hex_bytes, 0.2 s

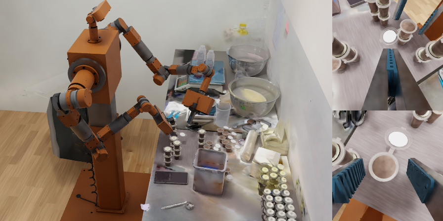R 35 1231 1595, 54 83 17, 31 0 -95, 56. L 129 1197 1646, -39 76 -53, -81 0 59, 0. Camera 1309, 0 56 83, 100 0 0

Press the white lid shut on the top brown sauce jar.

7DB7FD8087AFA838815CC7E77E5873800800800FFF
